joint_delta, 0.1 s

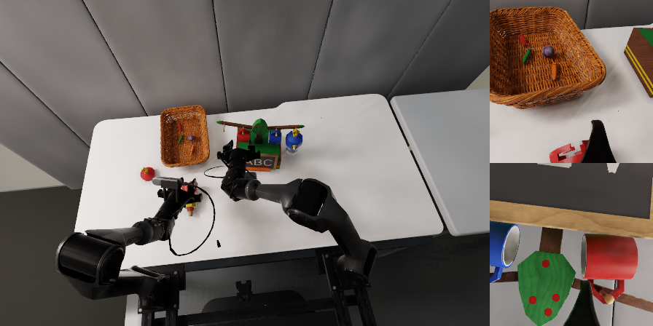R joints 55 126 -81 -88 57 -61, 430 2 161, 89 -15 -42, 13 99 -9, 57. L joints -21 82 -13 -8 -42 -1, 306 191 147, 85 -27 -46, -24 -96 11, 40. Camera -80 21 982, 47 -3 -88, -9 -100 -1

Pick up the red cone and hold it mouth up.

R505490511510510496501 L352527520202530607499
